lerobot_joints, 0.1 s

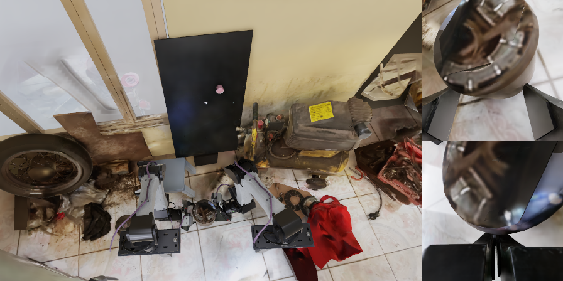R joints 25 203 81 54 -55 -31, 145 -18 48, -16 83 -53, 87 -12 -47, 0. L joints 2 207 79 42 68 108, 178 94 56, 6 -93 -37, -93 8 -36, 86. Camera -112 34 1413, 46 -3 -89, -4 -100 1
{"right_j1.pos": 25.1, "right_j2.pos": 203.2, "right_j3.pos": 80.8, "right_j4.pos": 53.6, "right_j5.pos": -55.2, "right_j6.pos": -31.1, "right_grip.pos": 0, "left_j1.pos": 2.2, "left_j2.pos": 207.4, "left_j3.pos": 79.2, "left_j4.pos": 42.1, "left_j5.pos": 68.4, "left_j6.pos": 108.5, "left_grip.pos": 99}

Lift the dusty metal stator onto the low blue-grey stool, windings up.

{"right_j1.pos": 17.8, "right_j2.pos": 202.5, "right_j3.pos": 79.2, "right_j4.pos": 50.7, "right_j5.pos": -59.6, "right_j6.pos": -39.5, "right_grip.pos": 32, "left_j1.pos": 4.4, "left_j2.pos": 207.6, "left_j3.pos": 79.4, "left_j4.pos": 38.6, "left_j5.pos": 68.9, "left_j6.pos": 110.2, "left_grip.pos": 100}
